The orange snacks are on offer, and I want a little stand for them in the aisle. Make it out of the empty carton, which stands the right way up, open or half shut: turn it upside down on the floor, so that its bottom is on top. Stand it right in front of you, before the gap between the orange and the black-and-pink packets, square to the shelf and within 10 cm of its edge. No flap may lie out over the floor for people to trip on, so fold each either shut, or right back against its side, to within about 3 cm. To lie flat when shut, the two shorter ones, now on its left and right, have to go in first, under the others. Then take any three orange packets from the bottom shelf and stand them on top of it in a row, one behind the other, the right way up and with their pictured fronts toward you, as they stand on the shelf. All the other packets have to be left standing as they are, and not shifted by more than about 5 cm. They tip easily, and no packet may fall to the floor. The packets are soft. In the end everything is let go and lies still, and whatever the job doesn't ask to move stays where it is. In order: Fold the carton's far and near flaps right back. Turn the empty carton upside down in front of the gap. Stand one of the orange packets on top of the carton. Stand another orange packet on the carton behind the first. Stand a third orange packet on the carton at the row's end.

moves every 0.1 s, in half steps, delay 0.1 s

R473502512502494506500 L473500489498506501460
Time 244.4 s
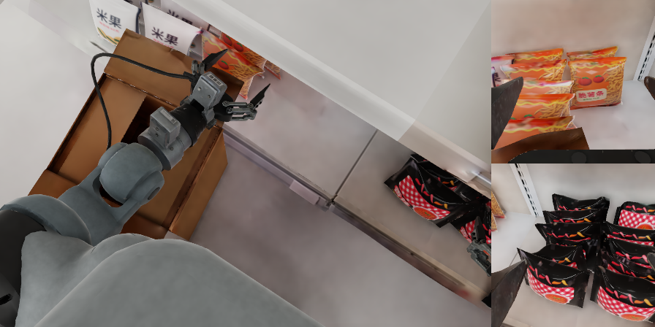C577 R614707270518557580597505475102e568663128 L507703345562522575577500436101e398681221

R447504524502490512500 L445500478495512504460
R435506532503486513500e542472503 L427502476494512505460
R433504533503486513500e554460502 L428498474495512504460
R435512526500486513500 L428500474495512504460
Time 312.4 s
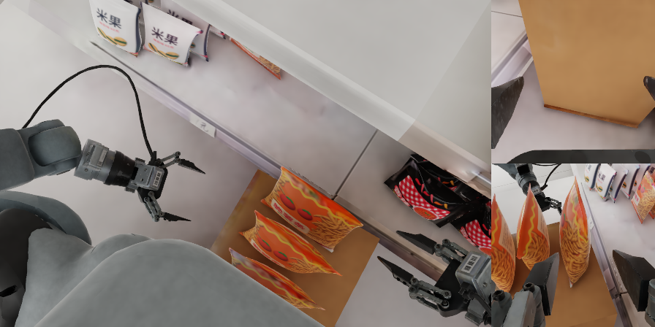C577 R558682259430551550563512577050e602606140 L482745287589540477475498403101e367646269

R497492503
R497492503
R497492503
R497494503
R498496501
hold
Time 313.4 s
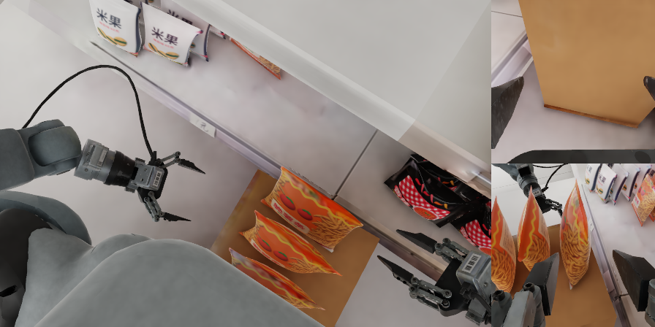C577 R558682259429550550563511577050e602606140 L482745287589540477475498403101e367646269

hold
hold
hold
hold
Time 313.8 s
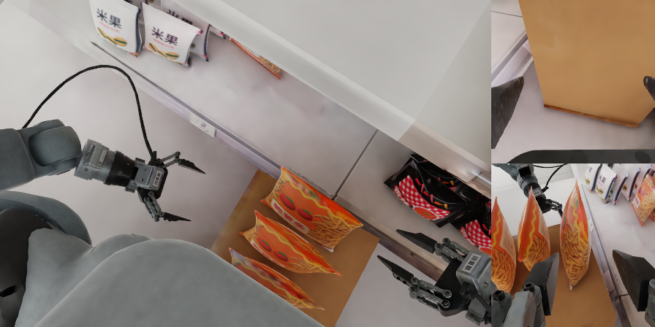C577 R558681259429550550563511577050e602606140 L482745287589540477475498403101e367646269

hold
hold
hold
hold
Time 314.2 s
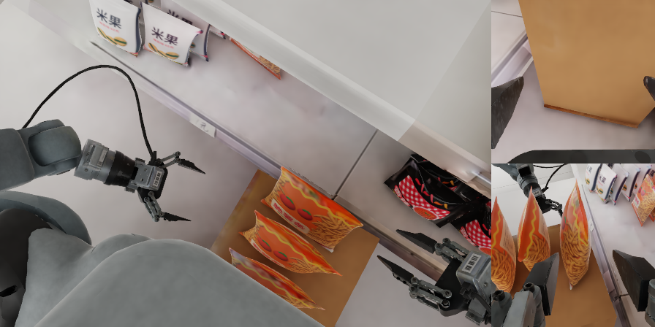C577 R558681259429550550563511577050e602606140 L482745287589540477475498403101e367646269

done
